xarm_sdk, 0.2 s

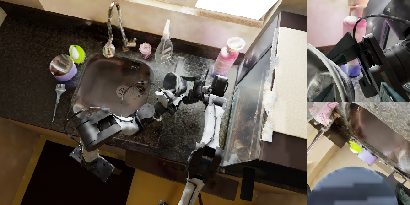R 502 73 127, 1 91 -41, -74 -26 -62, 79. L 448 54 176, 95 -30 5, -30 -94 14, 42. Camera 79 -62 1118, 27 19 -94, 56 -83 0
right.set_servo_cartesian([502.2, 72.9, 127.4, -123.4, 42.4, -24.8])
right.set_gripper_position(680)
left.set_servo_cartesian([448.0, 54.2, 176.4, 71.6, -81.7, 90.9])
left.set_gripper_position(362)

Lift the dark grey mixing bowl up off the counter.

right.set_gripper_position(662)
left.set_servo_cartesian([452.7, 55.6, 173.5, 73.6, -82.1, 89.2])
left.set_gripper_position(360)
